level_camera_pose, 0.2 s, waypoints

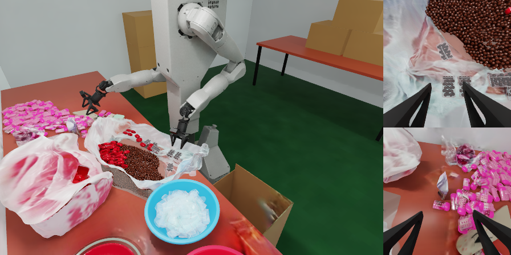R -711 776 1344, -69 65 -33, -55 -16 82, 89. L -87 869 1075, -26 82 -51, -89 0 46, 56. Base. Camera 967, 0 56 83, 100 0 0
R322694586431565467445484582089 L478717519474582449411500546056 B500500500

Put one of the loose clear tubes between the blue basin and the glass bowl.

L481725522475583450410499544056
